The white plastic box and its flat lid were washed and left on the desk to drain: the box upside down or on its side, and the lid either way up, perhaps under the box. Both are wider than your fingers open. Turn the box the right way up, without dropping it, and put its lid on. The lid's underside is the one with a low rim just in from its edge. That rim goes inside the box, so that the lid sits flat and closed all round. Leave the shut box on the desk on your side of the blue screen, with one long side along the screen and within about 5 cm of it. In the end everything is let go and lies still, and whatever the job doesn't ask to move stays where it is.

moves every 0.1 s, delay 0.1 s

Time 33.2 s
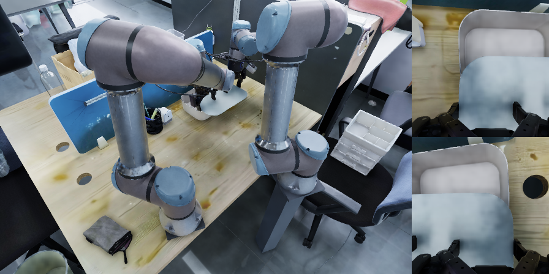C547 R529697507493598484575516564088 L498698480516599505574485566088

R492501509500498500500 L495500508
R493501507 L495500507
R494501507500498500500 L496500506
R494501506 L496499506500498500500
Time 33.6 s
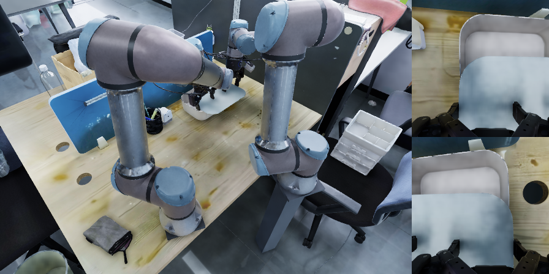C547 R527697509493598484574516565088 L497698482517598505573485567088

R494501505499498499500 L497499505
R495501505 L497499505
R495501504 L497500505
R496501504 L497500504
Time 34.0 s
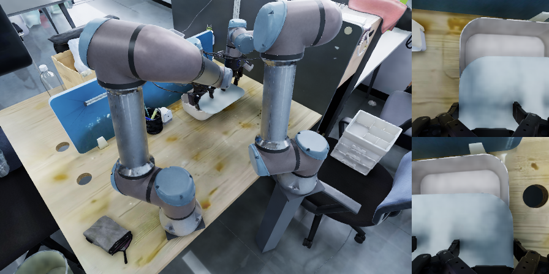C547 R526697511494598484574516566088 L496698483517599505572485568088

R496501503500498500500 L498500504
R496501503 L498500504500499499500
R496501502 L498500503
R496501502 L498499503
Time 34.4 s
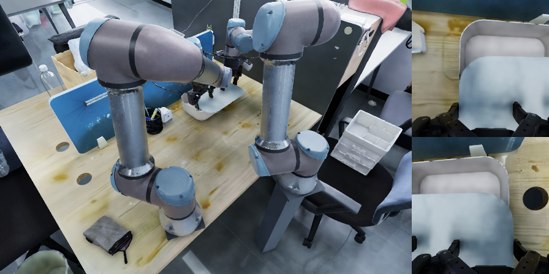C547 R525697512494598483573515567088 L495698484517599505571485568088

R496501503 L498499503
R496501503 L498499503
R497501503 L498499503500499500500
R497501503 L498500503
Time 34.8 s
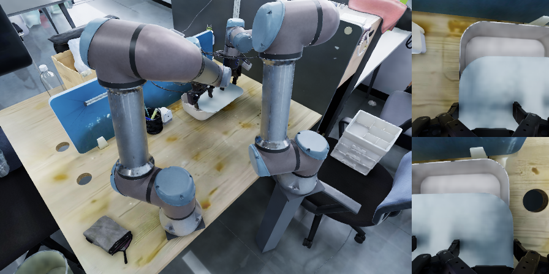C547 R525697513494598484572515567088 L495698484517598505571484569088

R497501502499499500500 L498500503
R496501502 L498500503
R497501501 L498500503
R497501501 L499500502
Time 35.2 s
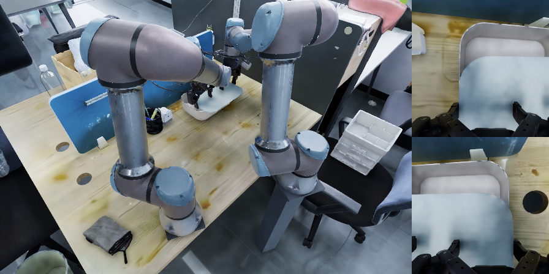C547 R524697514494598483572515567088 L495698485517598505570485569088

R498501500
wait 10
R495502503 L495501505
R491504506 L491502508
R487506510 L487504512
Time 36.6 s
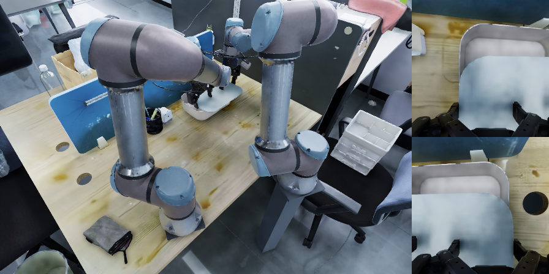C547 R524698514495598483572516568088 L494698486517598505570485569088

R484507512500500501500 L485505514
R484507512 L484505515501500500500
R486506511 L486505513
R487506510501501501500 L487504512
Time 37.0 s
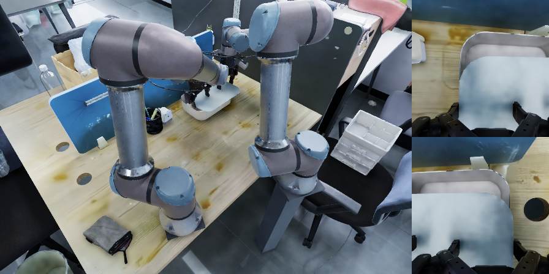C547 R521699517494598483572516568088 L491699488517599505570485569088

R487506509 L488504511501501501500
R488506509 L489504511
R488505509 L489504511
R489505508 L490504510
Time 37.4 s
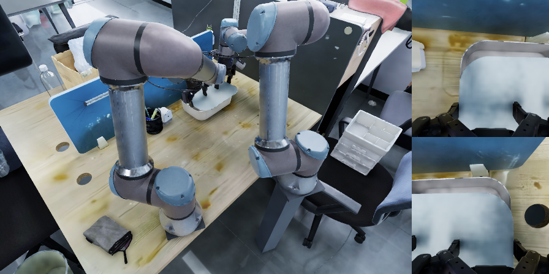C547 R518700519494598484572516567088 L488700491516599505571485569088

R490505507 L491504509
R490504506 L492504508
R491505505 L493504507
R492505505 L494504506
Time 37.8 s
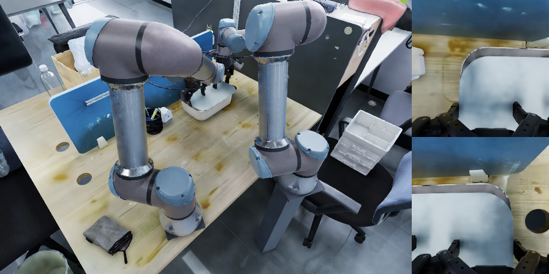C547 R516701521494599484572516567088 L486702493516599505571485569088

R493505504500500501500 L495504506501500500500
R494505504 L495504505
R495505503 L496503505
R495504503 L496502505
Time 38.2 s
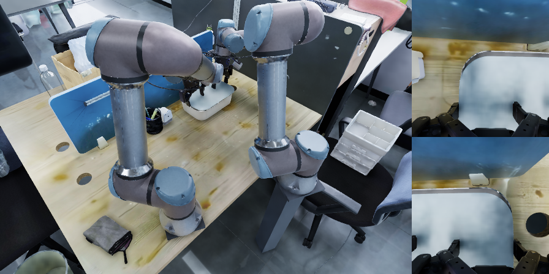C547 R515702523493599484572516567088 L485703494516599505571485569088

R495503502 L496502505
R495503502 L496501504
R495502502 L497501504
R496502502 L497500504
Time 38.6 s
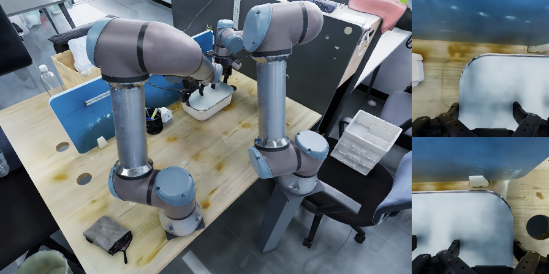C547 R514703523493598484572516567088 L484703495515599506571485569088

R496501502 L497500504
R496501502 L497500504
R496501502501500501500 L497500504501500500500
R495501502 L497500504
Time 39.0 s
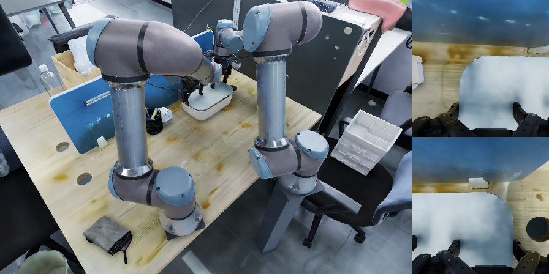C547 R513703524493599484572516567088 L483704496515599506571485569088

R496501501 L498500503
R496502501 L498500503502500501500
R497503500501500502500 L498501502502500502500
R497504499502500502500 L499502502503500503500
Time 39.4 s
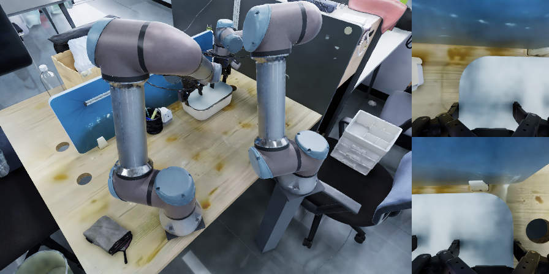C547 R513703525492599486572516567088 L482704497515599506571485569088

R498505499503500503500 L499503500503501503500
R499504499502500503500 L500502500503501502500
R499502499
hold
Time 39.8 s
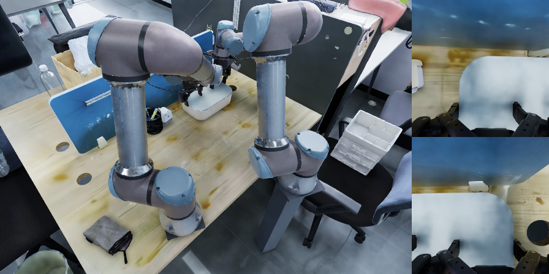C547 R512704525490599487572516567088 L482705497513599508572485568088

hold
hold
hold
hold
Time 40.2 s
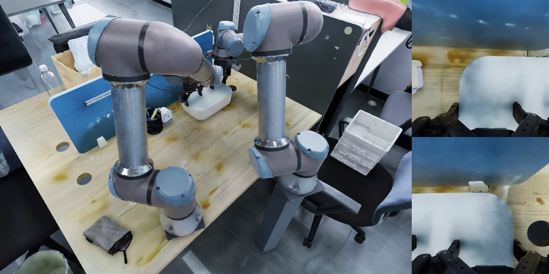C547 R512704525489599488572516568088 L482705497512599509572485568088

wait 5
R505494500 L499493494
R511489502 L496488488
R521478498501500501500 L499477478502500501500
R530469495503500502500 L503469469503500503500
R537464490505500504500 L508464462505500505500
R541462485507500506500 L512463458507500507500
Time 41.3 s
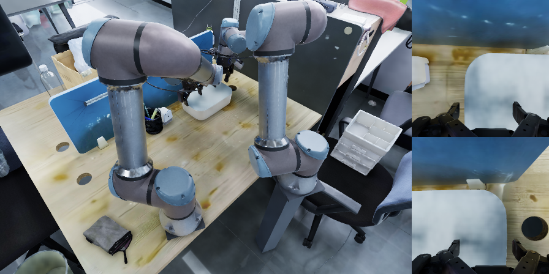C547 R516700525488599489572516568088 L482700493512599511572484567087

R537468484508500507500 L512469462507500507500
R532475485508500507500 L511476467507500507500
R526481487507500507500 L510482472507500506500
R523485488507500506500 L509485476506500506500
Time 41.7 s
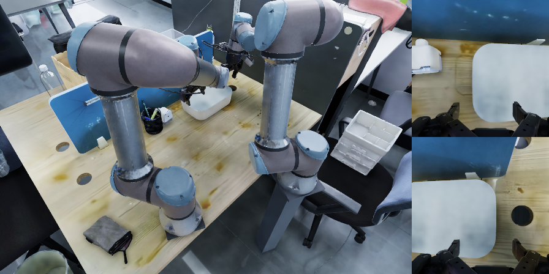C547 R525692521483598494571516569088 L485692484506599516573485567088

R521487489506500506500 L508487478506500506500
R518489490505500505500 L507489481505499505500
R517490490506500505500 L507490481506499505500
R518492490506500505500 L508492480506500506500
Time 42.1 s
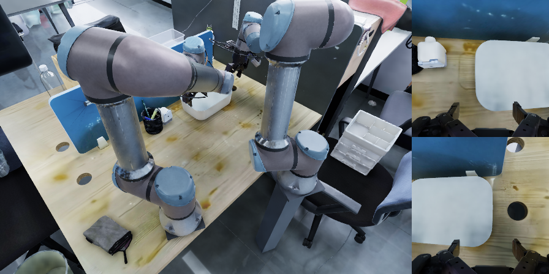C547 R530689519478598499570516569088 L487689479501598521574485566088

R518492489507500506500 L509493480507500506500
R519493489507500506500 L509493479507500507500
R520493489507500507500 L509493479507500507500
R518494490507500506500 L508494481507500506500
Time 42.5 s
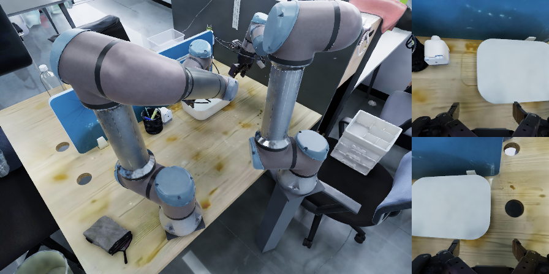C547 R535687516474596504569516570088 L490687474496596526574485565087

R518494489507500506500 L508494481507500506500
R518494489507500507500 L508494480507500506500
R519494489507500507500 L509494480507500506500
R519494489507500507500 L508495480507500507500
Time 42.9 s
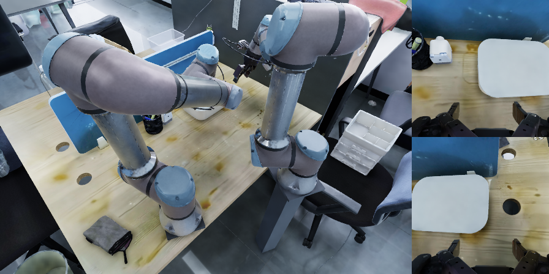C547 R539685514469594510569516571088 L492685470491594532575485564087

R518494489507500506500 L508495481506500506500
R516495490506500506500 L507496482506500506500
R514496491505500505500 L506496485505500505500
R513496492505500504500 L505497486505500505500
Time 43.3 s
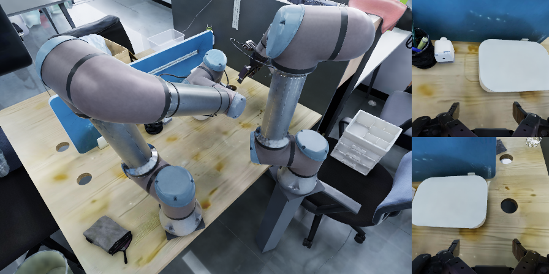C547 R544684511463592515568515572088 L494684466487592537576486563087

R512496493505500504500 L505497487504500504500
R511497494504500504500 L504497488504500504500
R510497494504500504500 L504497489504500504500
R509497495503500503500 L503498490504500503500
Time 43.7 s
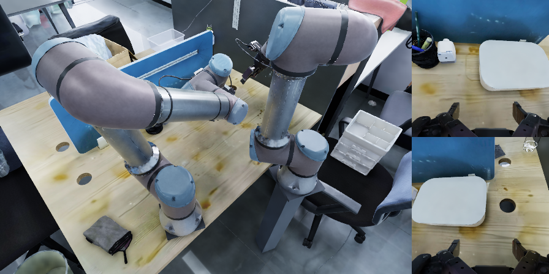C547 R546683509460590518567515573088 L496683463483590540576486563087

R508497495503500503500 L503498491503500503500
R507498495503500502500 L502498491503500503500
R507498496503500502500 L502499492502500503500
R506498496503500502500 L502499493502500502500
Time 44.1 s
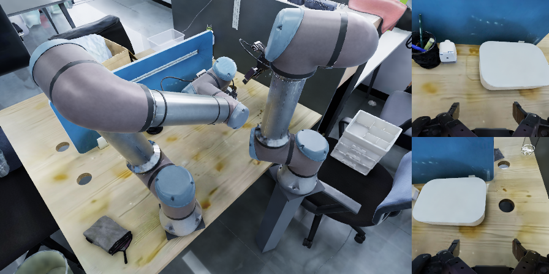C547 R548682508458588520567515573088 L497683461481588543577486563087

R506498497502500502500 L502499494
R505499497 L501499494502500502500
R505499497502500502500 L501499495
R504499497 L500499495
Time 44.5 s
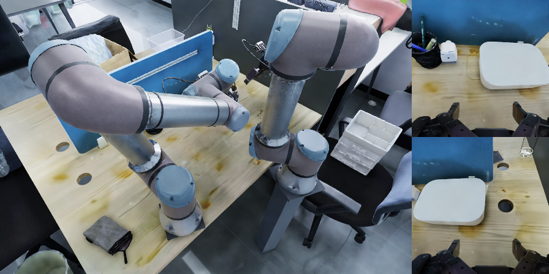C547 R550682508456587522567515573088 L498682459480587544577487562087

R504499497 L500499495502500502500
R503499497 L500500495
R503499498501500501500 L500500495
R503499497 L500500496
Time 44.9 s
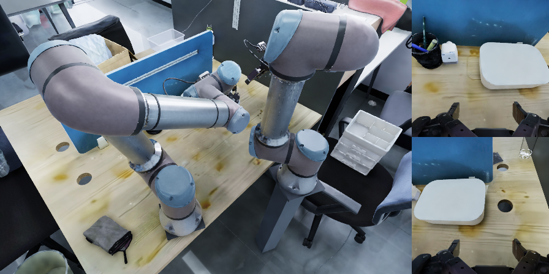C547 R551682507456587523566514573088 L498682458478587545577487562087

R503499498502500502500 L500500496501500501500
R504499497 L500500496
R504499497 L501499496501500502500
R504499498 L501499496
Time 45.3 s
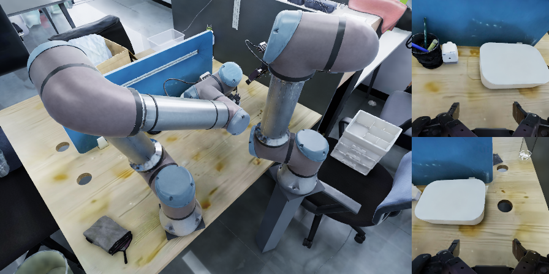C547 R552681507454586524566514574088 L499682457478586546577487562087

R503499498 L500500496
R502500498 L500500497
L499500498
L499500498
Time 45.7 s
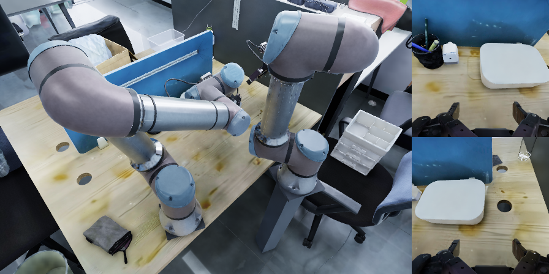C547 R552681506454585525566514574088 L499681457477586546578487562087

L499500499
L499501499
hold
hold
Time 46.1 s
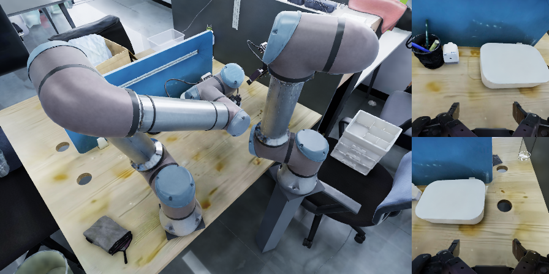C547 R552681506454585525566514574088 L499681456477585546578488562087

hold
hold
hold
hold
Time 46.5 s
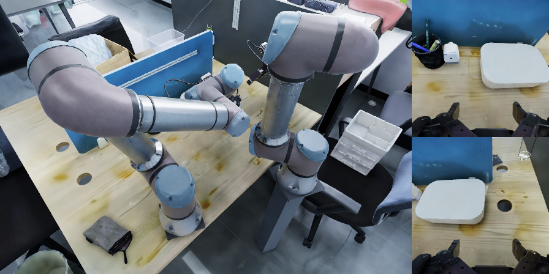C547 R552681506454585525566514574088 L499682456477585546578488562087

hold
hold
hold
hold
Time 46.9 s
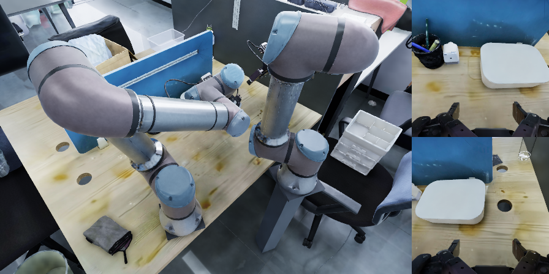C547 R552681506454585525566514574088 L499682456477585547578488562087

hold
hold
hold
hold
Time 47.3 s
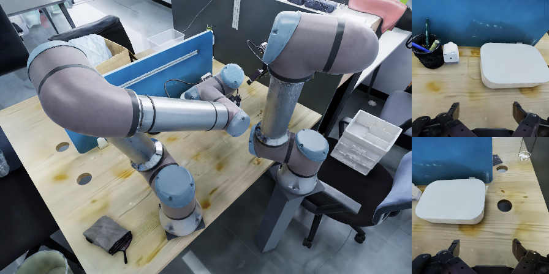C547 R552681506454585525566514574088 L499682456477585547578488562087

done
